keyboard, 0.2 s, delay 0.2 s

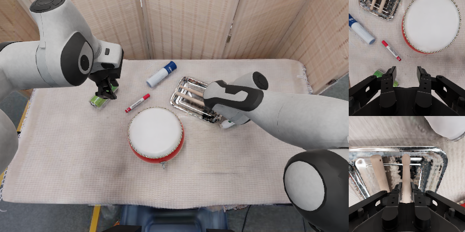R 150 837 406, -37 91 18, -44 -1 -90, 16. L -217 586 347, 9 100 0, -2 0 -100, 42. Camera 868, -1 92 39, 100 1 0

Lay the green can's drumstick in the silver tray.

R> r29 s3 z52 L> x1
